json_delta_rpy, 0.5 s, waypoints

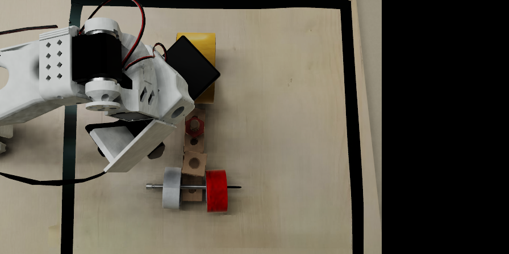R 268 19 128, 34 1 -94, 61 -76 21, 59. Camera 286 -73 549, -1 14 -99, 100 1 -1

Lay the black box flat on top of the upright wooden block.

{"arm": {"position": {"x": 22.3, "y": -54.3, "z": -1.5}, "rotation": {"roll": -7.3, "pitch": -3.9, "yaw": 7.8}, "grip": 0.15}}
